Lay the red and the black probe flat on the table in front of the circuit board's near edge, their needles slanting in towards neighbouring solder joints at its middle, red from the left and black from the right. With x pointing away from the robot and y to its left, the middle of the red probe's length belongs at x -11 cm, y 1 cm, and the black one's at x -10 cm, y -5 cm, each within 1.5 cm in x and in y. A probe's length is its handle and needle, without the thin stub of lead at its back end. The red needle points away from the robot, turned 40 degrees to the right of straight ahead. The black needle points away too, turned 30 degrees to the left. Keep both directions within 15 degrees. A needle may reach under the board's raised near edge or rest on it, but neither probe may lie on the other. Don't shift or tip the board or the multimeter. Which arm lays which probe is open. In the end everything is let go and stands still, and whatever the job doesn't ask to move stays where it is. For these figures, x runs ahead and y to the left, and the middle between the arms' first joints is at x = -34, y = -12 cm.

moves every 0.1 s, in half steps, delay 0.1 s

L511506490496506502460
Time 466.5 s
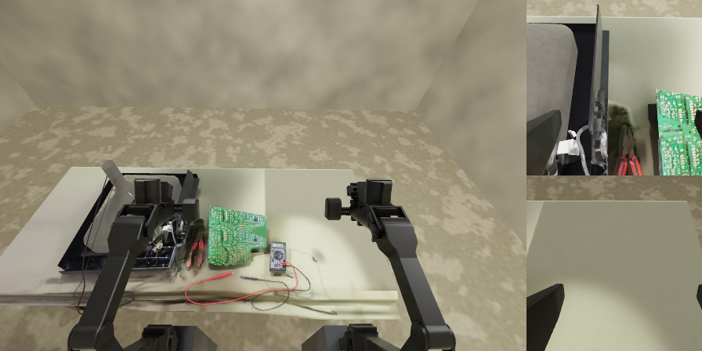C548 R571649357498566576600500503086 L433652353498567574600502501087

L520514479492512505460
L544534456483528513460
L561548439477542518478
L570558433472550523500
L566560432472550523500
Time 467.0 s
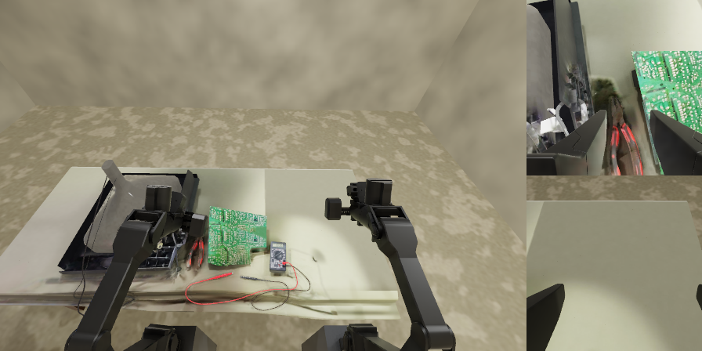C548 R571649357498566576600500503086 L442659344506576564597510478028

L561562436469550523500
L556566441469550523500
L552570447469552523500
L547572451469554523500
L538576458468554525500
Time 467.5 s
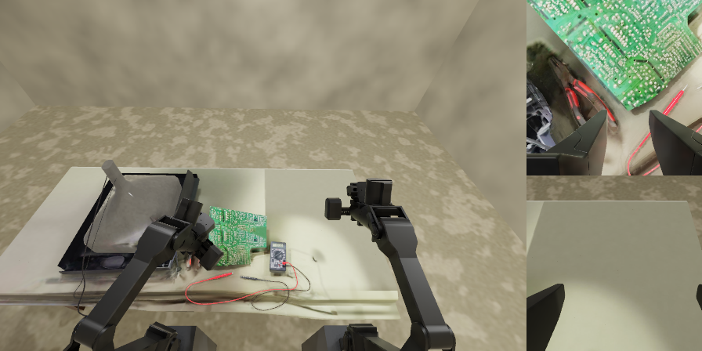C548 R571649357498566576600500503086 L456675328513592537574516435027

L534578460468556525500
L529582469468556525500
L523584474467556527500
L513578482474542519500
L507570488483528513500
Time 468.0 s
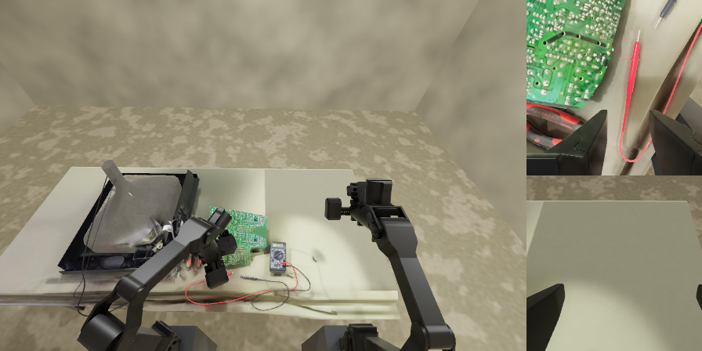C548 R571649357498566576600500503086 L463695319502600505533504406027

L503550495492512505500
L504536498
L502518501
L500506500
hold
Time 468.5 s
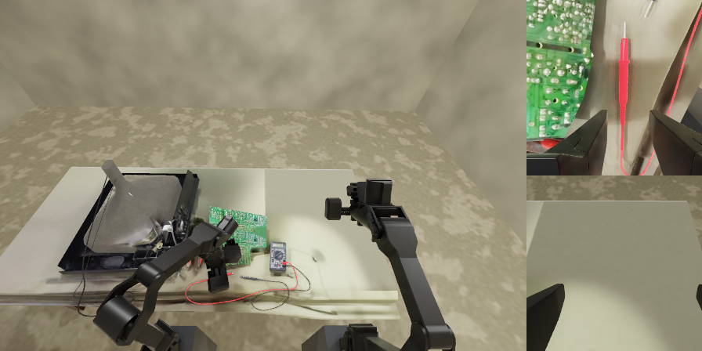C548 R571649357498566576600500503086 L463705318499600500524500403027

hold
L500510500
L500518500
L500532500
L502542501
L502544501
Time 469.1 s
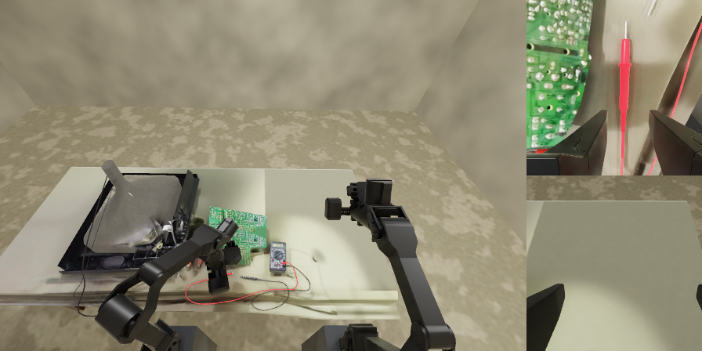C548 R571649357498566576600500503086 L463711318499600500524500403027

L500540500
L500532500
L500526500
L500516500
L500510500
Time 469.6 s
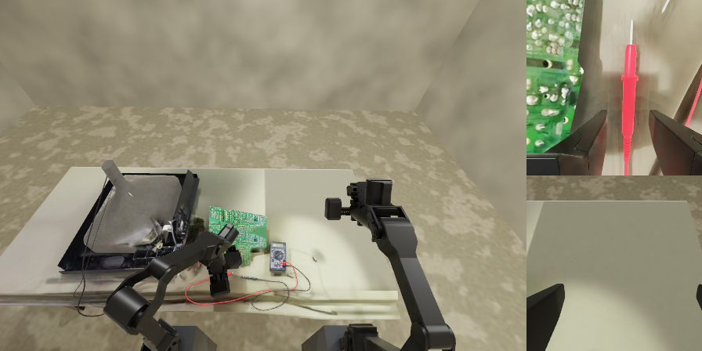C548 R571649357498566576600500503086 L463718318499600500524500403027

L500504500
hold
hold
hold
L500502500500502500473
L500502500500502500473
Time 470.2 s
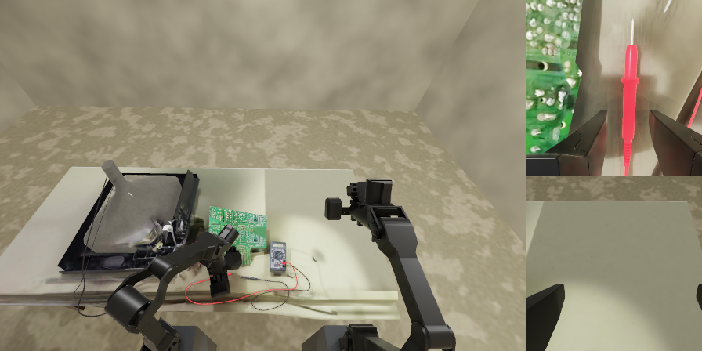C548 R571649357498566576600500503086 L463719318499600500524500403013

L500502500500500500487
hold
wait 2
L500494500500494500496
L501488498500490500496
L506490499500466500496
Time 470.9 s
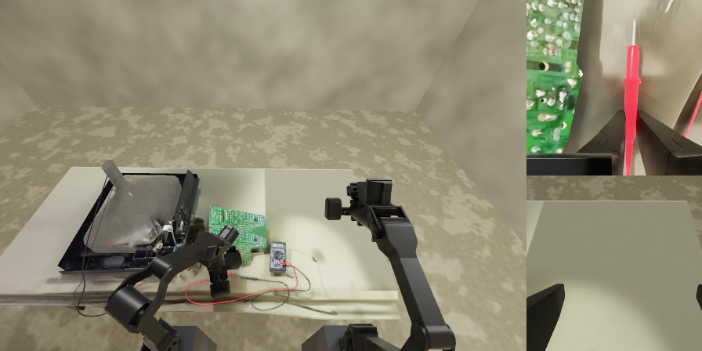C548 R571649357498566576600500503086 L463718318499600500527500404005

L508496498500444500496
L512502500500434500496
L514504500500436500496
L517504503502444501496
L516504505502450501496
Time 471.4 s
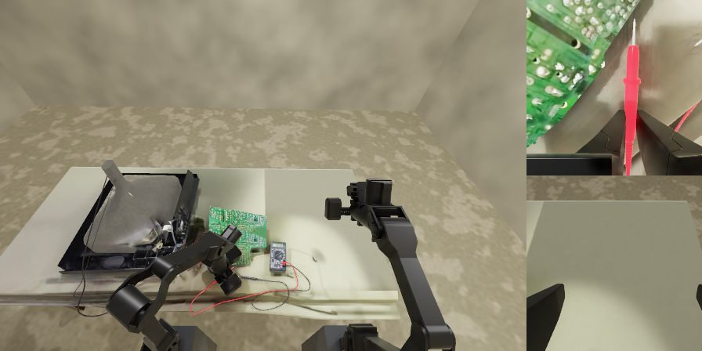C548 R571649357498566576600500503086 L466718317497600499571501429005

L511502505500466500496
L508502503500480500496
L503502502500492500496
hold
hold
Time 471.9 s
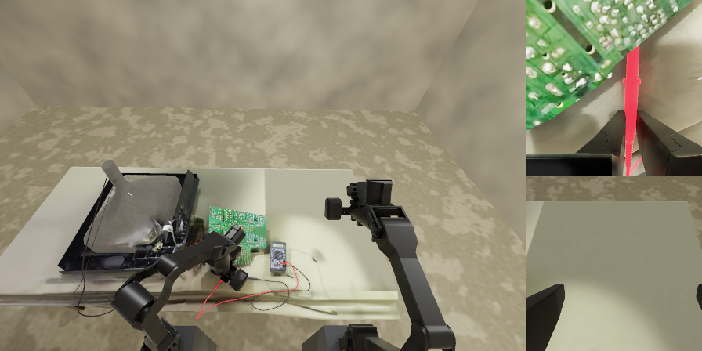C548 R571649357498566576600500503086 L468719318497600499582502442005

hold
hold
R484506492497496498460 L500500500500500500520
R469510485496492495460 L500500500500500500520
R428522467489480491460 L502484501501500498517
R398534453485470486477 L500468500
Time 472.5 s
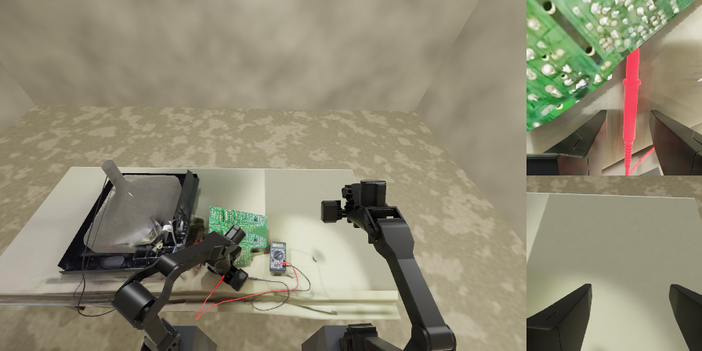C548 R566650354496568574600498508039 L468719318497600500582502442026

R384540444482464484500 L497434501505500496500
R388542445483466482500 L493406500509500494500
R392544447481464481500 L472384499519500488500
R392548450479462480500 L453378496527500484500
R399550451478462482500 L426386494527500484500
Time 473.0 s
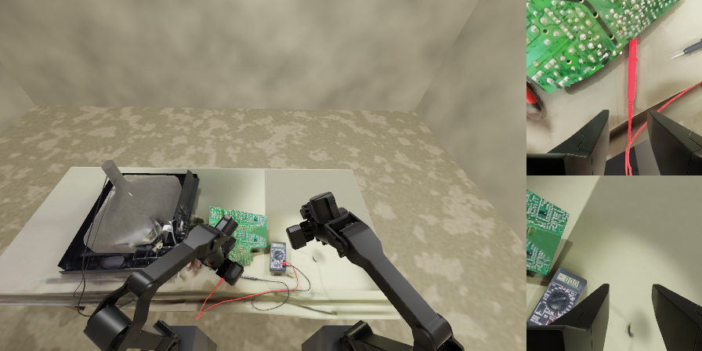C548 R535662340486581557590486542027 L463695318505599511582503443024

R397552450478460482500 L409394491523500486500
R402556453478460479500 L392408487517500487500
R405558455478456479500 L385416488517500487500
R413562458476454478500 L412444490512502491500
R419566459474452477500 L443464493508502495500
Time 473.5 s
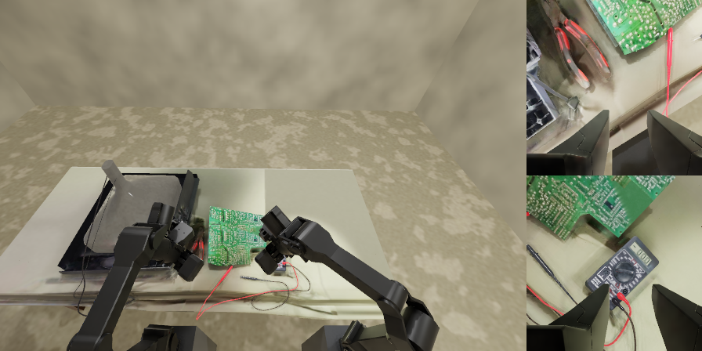C548 R510677328485593534565484574027 L439673317517595527582502443024

R429572463473450476500 L477486495
R434574466473450476500 L494496499
R444580472473448476500
R454582476471446475500
R470576484479460480500
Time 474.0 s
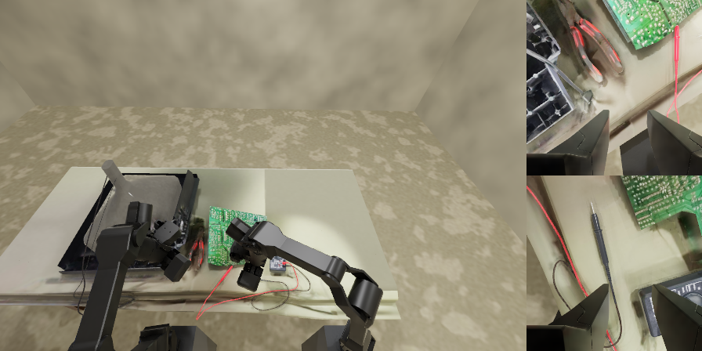C548 R496695320496600508528494596027 L436671316518594528582501443024

R480570487487474487500
R489552495493490496500
R497536498
R500516500
R498506499
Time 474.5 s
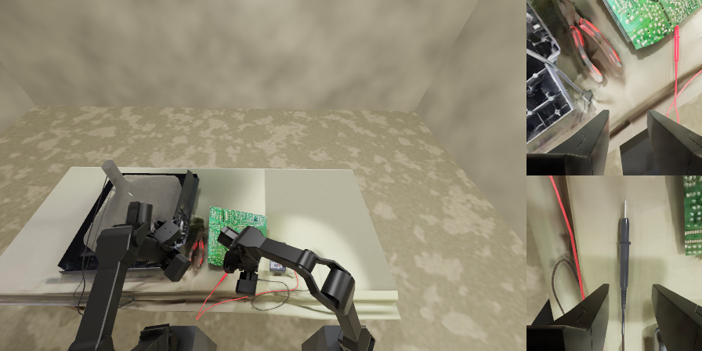C548 R493710318503600498512501599027 L436671316518594528582501443024

hold
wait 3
R500504500
R504512498
R505524496
R503532495
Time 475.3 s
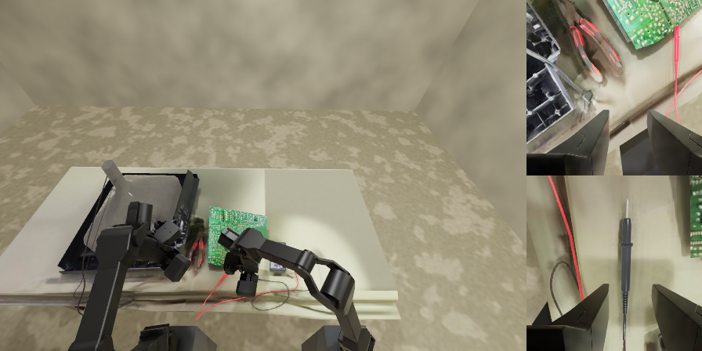C548 R494712317503600498513501599027 L436671316518594528582501443024

R502534497
R503530499
R502524501
R500520500
R500514500
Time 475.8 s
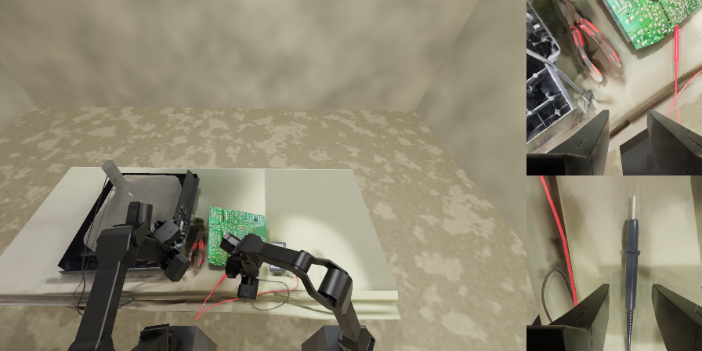C548 R494719317503600498513501599027 L436671316518594528582501443024

R501510498
R501504498
hold
hold
hold
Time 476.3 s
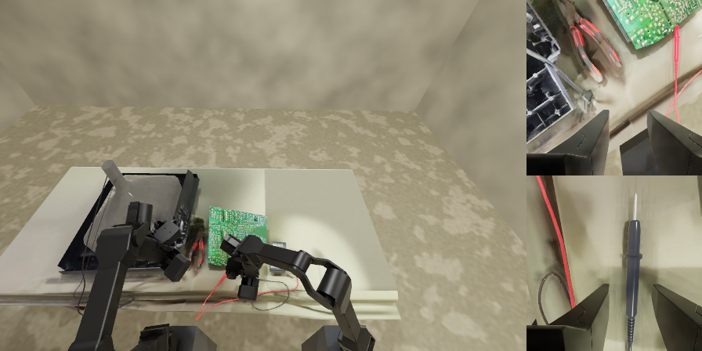C548 R494720317503600498513501599027 L436671316518594528582501443024

R500502500501500498472
R499502502500500500472
R498500499500500500487
R501500498500500500495
R500500500500500500495
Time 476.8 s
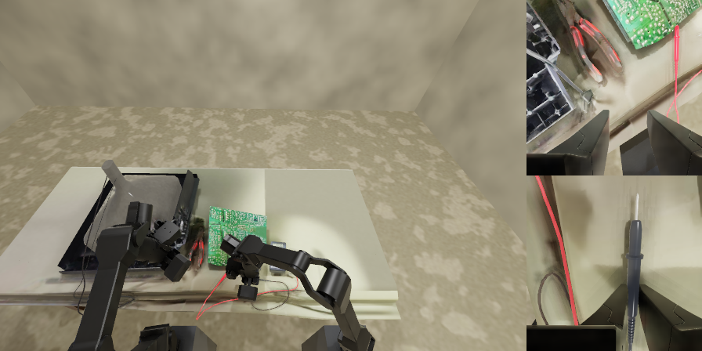C548 R494720317503600499513501599005 L436671316518594528582501443024

R500502500500500500495
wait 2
R500494500500506500495
R499488502500512500495
R492490505500536500495
R484494507502556501495
R481502507500564500495
R480506509500564500495
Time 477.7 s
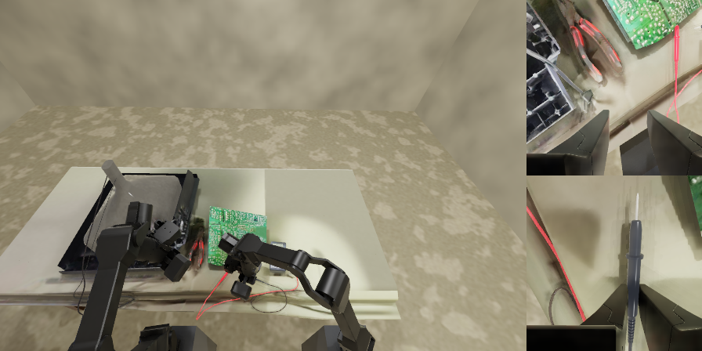C548 R492719318503600498545500589005 L436671316518594528582501443024

R476506511500562500495
R474504512502562501495
R475502513500554500495
R477500514500546500495
R484500511500532500495
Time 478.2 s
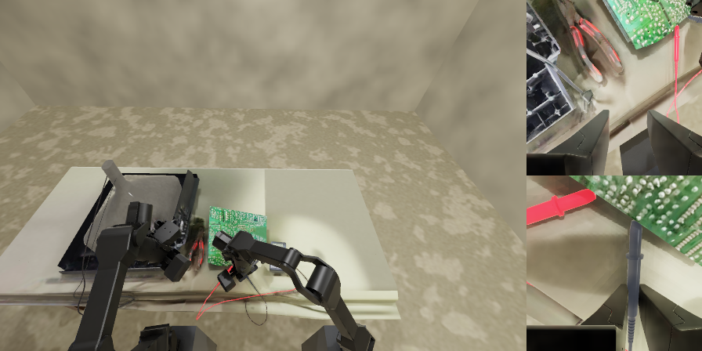C548 R487720320503600498580499560005 L436671316518594528582501443024

R489500507502520501495
R493500503502508501495
hold
hold
hold
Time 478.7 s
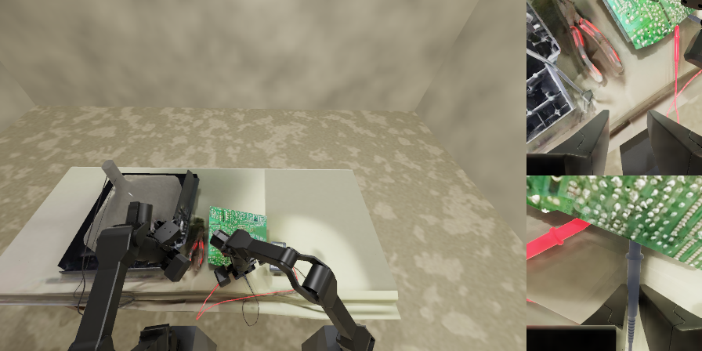C548 R486720321503600497587499550005 L436671316518594528582501443024

hold
R499502502500500500519
R500502500500500500519
R500500500500500500517
R500500500500500500500
R500500500500500500500
R498490499
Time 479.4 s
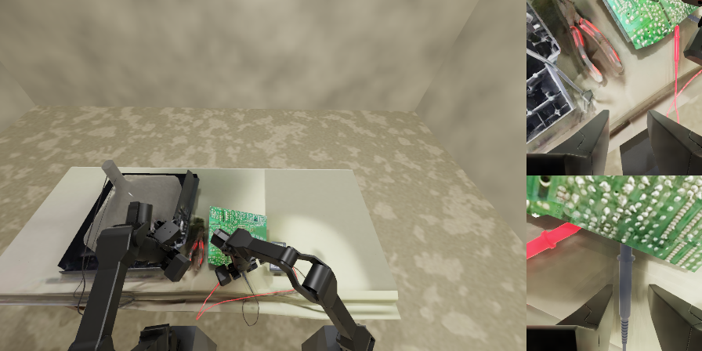C548 R486720322503600498587498549022 L436671316518594528582501443024

R501494498
R500496500
R501482498
R500468500
R503434499504496505500
R508408498509490508500
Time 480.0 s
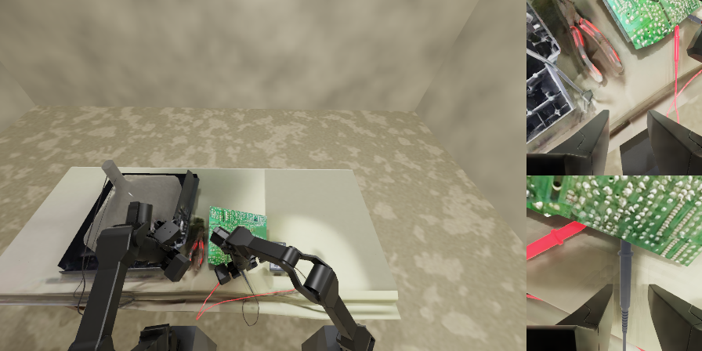C548 R487714322503600498587499550022 L436671316518594528582501443024

R525390494518482513500
R542386489524476518500
R570398478524476518500
R588408472522478518500
R607424468519480514500
